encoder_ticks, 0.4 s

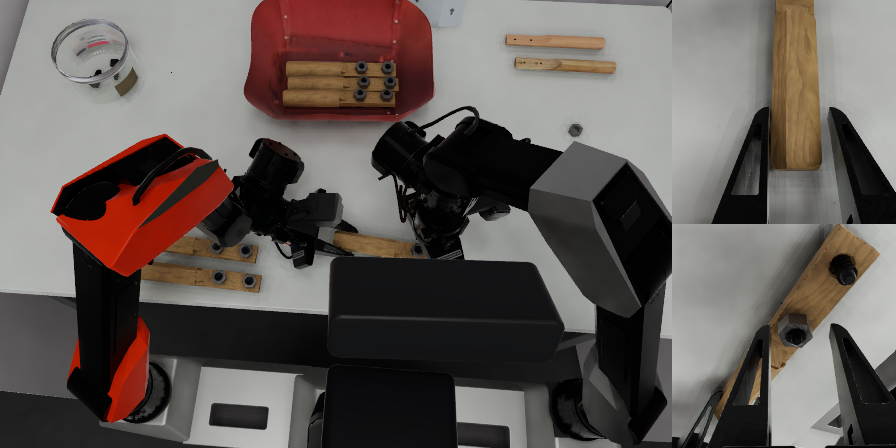R joints 47 121 -87 57 0 116, 213 -82 44, -1 -2 -100, -91 -41 2, 31. L joints -33 118 -36 -29 -46 45, 225 30 15, -11 -86 -50, -99 12 0, 32. Camera -41 48 800, 35 0 -94, 4 -100 1
2583,3429,1062,2698,2051,3373,31,1669,3391,1638,1722,1521,2558,32

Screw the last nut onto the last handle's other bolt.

2395,3424,987,2756,2031,2850,30,1669,3390,1640,1726,1521,2559,32
